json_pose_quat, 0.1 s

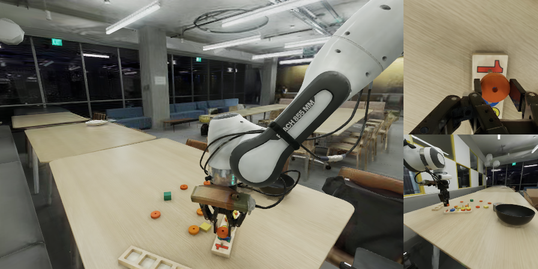R 491 175 67, 1 -2 -100, 90 44 0, 36. Camera 180 566 482, 69 -68 -24, -70 -71 -1
{"arm": {"position": [0.491, 0.175, 0.067], "rotation": [0.008, 0.528, 0.849, -0.005], "gripper": 0.036}}

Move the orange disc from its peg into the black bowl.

{"arm": {"position": [0.484, 0.177, 0.071], "rotation": [-0.008, 0.528, 0.849, -0.006], "gripper": 0.000}}
